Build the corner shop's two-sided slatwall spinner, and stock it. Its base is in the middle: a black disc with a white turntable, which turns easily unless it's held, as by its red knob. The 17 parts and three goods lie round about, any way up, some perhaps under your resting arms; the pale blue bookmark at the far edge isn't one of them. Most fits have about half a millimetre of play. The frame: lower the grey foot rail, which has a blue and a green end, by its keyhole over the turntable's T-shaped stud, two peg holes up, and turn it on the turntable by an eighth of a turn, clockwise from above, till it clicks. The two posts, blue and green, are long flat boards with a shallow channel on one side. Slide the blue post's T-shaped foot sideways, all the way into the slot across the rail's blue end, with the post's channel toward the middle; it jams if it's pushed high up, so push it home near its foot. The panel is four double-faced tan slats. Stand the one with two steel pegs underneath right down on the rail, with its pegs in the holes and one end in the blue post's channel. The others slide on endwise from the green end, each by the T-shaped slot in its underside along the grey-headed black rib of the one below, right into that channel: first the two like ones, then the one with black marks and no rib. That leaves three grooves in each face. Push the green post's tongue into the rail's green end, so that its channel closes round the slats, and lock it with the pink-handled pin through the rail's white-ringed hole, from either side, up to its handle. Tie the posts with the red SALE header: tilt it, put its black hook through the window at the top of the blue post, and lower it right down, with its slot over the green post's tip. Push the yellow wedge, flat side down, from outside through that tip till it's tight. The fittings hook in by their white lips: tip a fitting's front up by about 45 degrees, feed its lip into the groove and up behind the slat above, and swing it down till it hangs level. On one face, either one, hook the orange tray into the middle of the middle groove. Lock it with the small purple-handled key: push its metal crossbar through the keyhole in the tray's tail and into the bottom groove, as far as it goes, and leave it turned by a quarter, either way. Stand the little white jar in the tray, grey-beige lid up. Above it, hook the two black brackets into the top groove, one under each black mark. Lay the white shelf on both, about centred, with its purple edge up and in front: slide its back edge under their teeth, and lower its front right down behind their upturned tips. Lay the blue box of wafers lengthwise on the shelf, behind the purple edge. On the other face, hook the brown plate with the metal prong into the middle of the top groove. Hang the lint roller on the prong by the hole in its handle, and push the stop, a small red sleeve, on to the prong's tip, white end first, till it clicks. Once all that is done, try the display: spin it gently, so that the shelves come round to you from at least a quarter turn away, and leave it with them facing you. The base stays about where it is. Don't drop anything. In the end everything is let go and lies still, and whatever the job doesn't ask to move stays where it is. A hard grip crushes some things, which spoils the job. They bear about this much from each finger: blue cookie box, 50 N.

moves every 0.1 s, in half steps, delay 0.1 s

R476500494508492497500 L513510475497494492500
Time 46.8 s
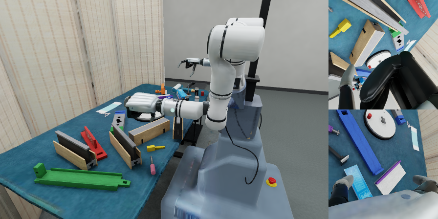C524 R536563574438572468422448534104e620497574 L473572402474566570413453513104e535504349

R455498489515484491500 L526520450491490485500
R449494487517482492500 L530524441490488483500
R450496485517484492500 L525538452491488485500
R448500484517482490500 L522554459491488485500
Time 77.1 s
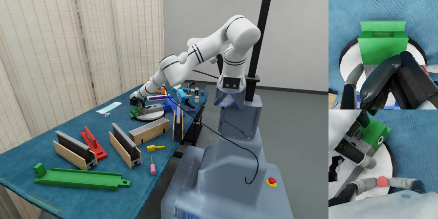C524 R455613519491585448411516542023e544519523 L461611499522597513452499588075e506529410

R499500497500500500506
hold
hold
hold
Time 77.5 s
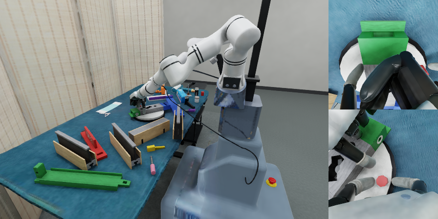C524 R455613519491585448411516543030e544519522 L461611499522597513452499588075e505527410

hold
L493472495
L486444492
L477424492502500505500
L483426493505500504500
L491444496
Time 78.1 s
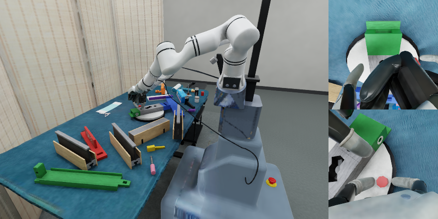C524 R455613519491585448411516543030e544519522 L459600497522596515452498588075e501516408

L490442498505498504500e489446491
L494432499508498506500
L487424499509498508500
L492454499505500504500
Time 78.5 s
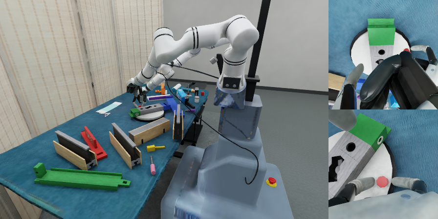C524 R455613519491585448411516543030e543518523 L457588497519596519451493587075e498506405

R503476514 L491438501508500506500
R504452530 L491406501514500508500
R501436538508492501500 L480382502519496512500
R500438526509488499500 L482386501518498510500
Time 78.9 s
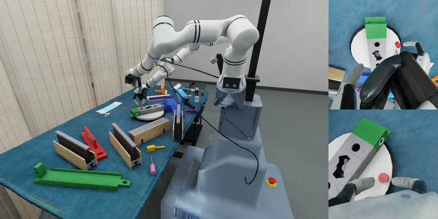C524 R455607522491585448411517542031e542512527 L456572497515595526452484586075e498498400

R499452506512484497500 L487404501516498509500
R493458495512482498500 L486418498516498509500
R495464487512480497500 L491426501514498508500
R495476496507488499500 L492454499508498506500e505478489
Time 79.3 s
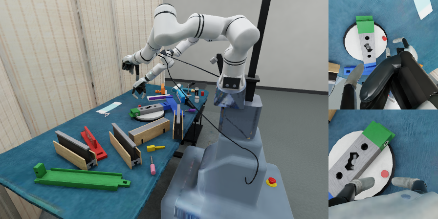C524 R455597522499589455406515532031e542502529 L453553497508592537452471583075e500491394

R495478491504488500500 L491452501510500507500
R499476491512482498500 L491440501513500510500
R495466487512480498500 L485424500519498511500
R499480493507488499500 L491452501512498507500
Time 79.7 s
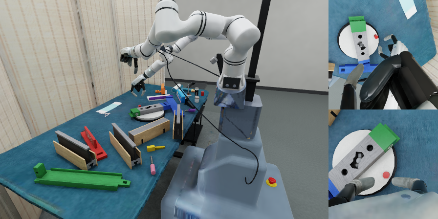C524 R455592520506592462403514521031e541497527 L452542498504589545453461580075e501489390

R498480488507486499508 L490454498515498511500
R503476484514476497508 L489438500524498515500
R496474483509482499505 L489448500521498511500
R501480483512480498511 L497480501509500504500
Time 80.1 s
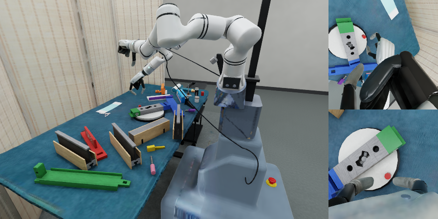C524 R455588517511595470401515509034e541492525 L449531497496582557456448573075e502493386

R503478477514472497511
R503478467513468499515
R505484467513470499512
R510494467515468500515
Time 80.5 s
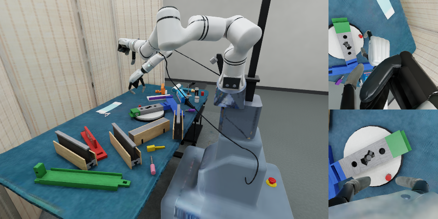C524 R455585512517597484402516490046e541488521 L449530497495581558457445572075e502494385

R508498466513466499513
R512504468515466500516
R513510469516464498513
R516518468515464500516
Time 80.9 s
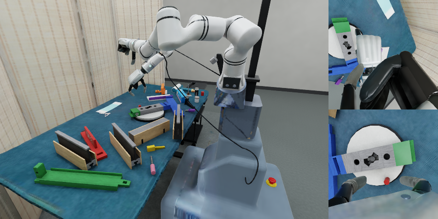C524 R457584504519598499407517468062e541487518 L449530497495581559457445572076e502494385

R515522471519464502513
R515526471513468501516
R516528474513468501512
R513528480514468504512
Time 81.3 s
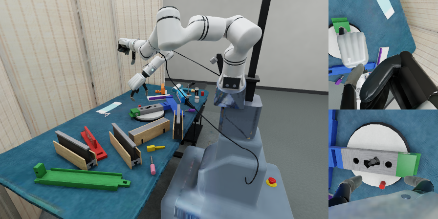C524 R460589498516598516418522447078e540489517 L449530497495581559457445572076e502494385

R511530479514466504509
R512532483512468503506
R509530489514466504500
R508530492513468506500
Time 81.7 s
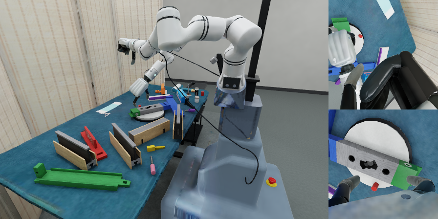C524 R462595494507596529433526430085e540494519 L449530497495581559457445572076e502494385

R506530496515466506500
R505528498513468506500
R501526503515466506500
R499524508515468506500
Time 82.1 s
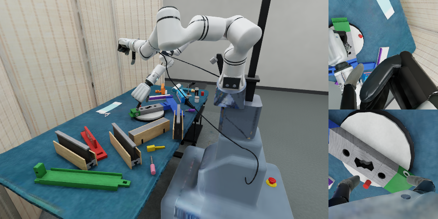C524 R463600492493592539451531419085e540500519 L449530497495581559457445572076e502494385

R499520508515470506500
R501514509509482504500
R498510510506492502500
R493506512
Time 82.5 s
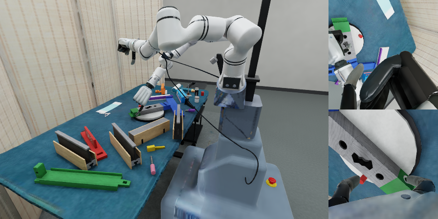C524 R462603493483588544464536414085e540504519 L449530497495581559457445572076e502494385

R493506512504500502500
R492508514506500502500
R495506511
R498504510
